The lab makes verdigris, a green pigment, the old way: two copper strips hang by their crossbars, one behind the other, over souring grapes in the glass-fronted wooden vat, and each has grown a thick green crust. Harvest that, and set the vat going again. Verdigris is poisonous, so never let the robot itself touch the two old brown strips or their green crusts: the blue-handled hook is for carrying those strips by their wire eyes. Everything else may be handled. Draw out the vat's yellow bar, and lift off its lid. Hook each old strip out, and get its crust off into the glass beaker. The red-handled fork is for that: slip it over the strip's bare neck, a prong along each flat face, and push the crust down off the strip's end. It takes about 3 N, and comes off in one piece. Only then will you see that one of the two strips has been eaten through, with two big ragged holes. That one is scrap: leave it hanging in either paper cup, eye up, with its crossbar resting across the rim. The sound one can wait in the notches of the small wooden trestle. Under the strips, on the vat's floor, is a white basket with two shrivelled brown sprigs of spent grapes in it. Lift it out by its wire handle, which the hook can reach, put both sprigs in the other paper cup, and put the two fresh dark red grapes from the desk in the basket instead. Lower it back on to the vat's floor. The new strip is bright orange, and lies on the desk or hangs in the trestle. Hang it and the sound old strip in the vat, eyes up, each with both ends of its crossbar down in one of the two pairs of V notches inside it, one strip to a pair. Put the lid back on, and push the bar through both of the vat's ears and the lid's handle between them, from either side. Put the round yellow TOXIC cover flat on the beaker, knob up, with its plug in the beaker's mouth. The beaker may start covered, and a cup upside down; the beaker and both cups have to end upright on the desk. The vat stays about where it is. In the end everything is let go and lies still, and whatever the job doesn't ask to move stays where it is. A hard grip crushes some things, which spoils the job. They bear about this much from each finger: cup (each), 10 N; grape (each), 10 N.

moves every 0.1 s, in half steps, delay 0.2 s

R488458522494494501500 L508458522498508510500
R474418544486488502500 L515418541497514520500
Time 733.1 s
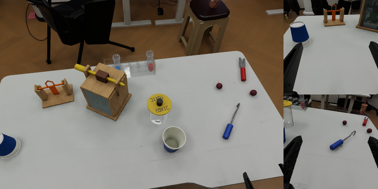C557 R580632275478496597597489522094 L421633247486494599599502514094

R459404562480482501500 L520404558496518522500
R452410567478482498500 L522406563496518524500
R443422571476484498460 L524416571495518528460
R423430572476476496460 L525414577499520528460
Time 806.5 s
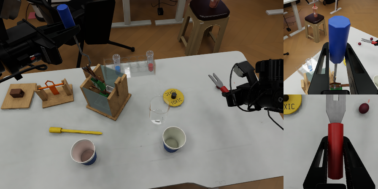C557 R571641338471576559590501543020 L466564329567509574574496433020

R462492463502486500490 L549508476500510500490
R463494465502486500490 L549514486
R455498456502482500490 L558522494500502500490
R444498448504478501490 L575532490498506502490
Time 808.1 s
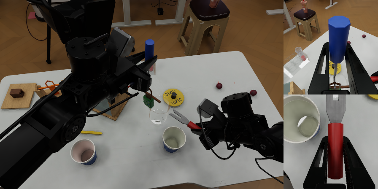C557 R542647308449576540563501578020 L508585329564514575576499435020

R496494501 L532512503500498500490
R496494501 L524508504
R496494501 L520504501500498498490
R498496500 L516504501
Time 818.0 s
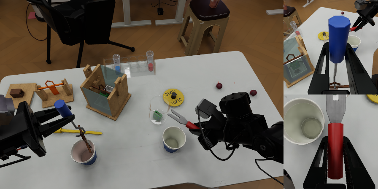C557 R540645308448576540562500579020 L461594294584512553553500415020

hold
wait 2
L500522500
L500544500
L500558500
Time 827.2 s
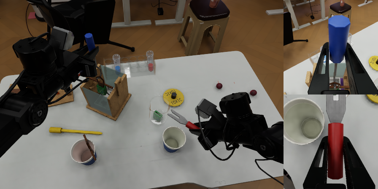C557 R540645308448576540562500579020 L465586346541515590591499458020

L509422457501512496490
L514444442501516494490
L516460432499516494490
L510472451501510496490
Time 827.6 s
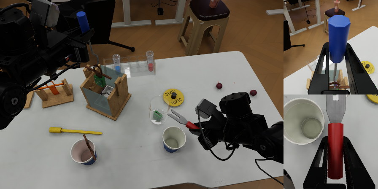C557 R540645308448576540562500579020 L467573338549514586587496451020

L527480458499514496490
L550486458497520493490
L561486454495524493490
L565494475499520496490
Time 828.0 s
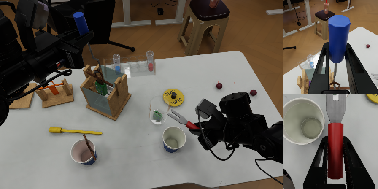C557 R540645308448576540562500579020 L472570330557513581582493444020

L569504500502514498490
L573518514502512498490
L550524517500506500490
L548526516
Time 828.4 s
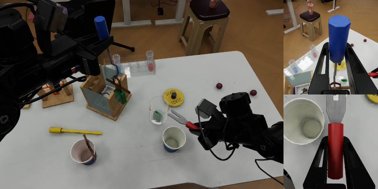C557 R540645308448576540562500579020 L487571328566512574575491435020

L555524520502502500490
L568526518504504501490
L546520514
L547526512501500504490
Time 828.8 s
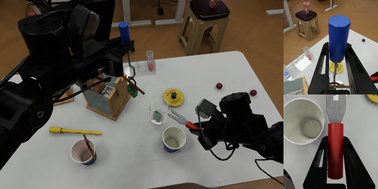C557 R540645308448576540562500579020 L497576332566512574575492434020

L555532513503498505490
L563528509506498503490
L550526504
L542524501503500505490
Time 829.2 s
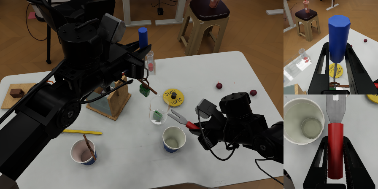C557 R540645308448576540562500579020 L507583334564513575576494436020

L535516498505498505490
L535512496
L529512497504498503490
L522510500
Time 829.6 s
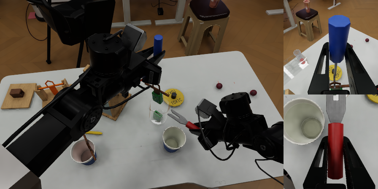C557 R540645308448576540562500579020 L513587334563513577578497437020

L519506497
L514506498502498500490
L512504500
L514506498502500502490
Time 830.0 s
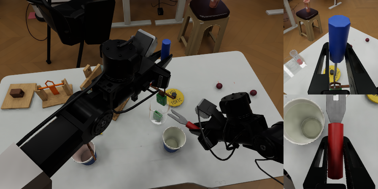C557 R540645308448576540562500579020 L516588334561513578579498438020

L514506498
L510502500
L506498499
hold
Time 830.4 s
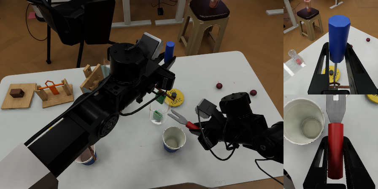C557 R540645308448576540562500579020 L519590334561514578579499438020

L500496500
hold
hold
hold
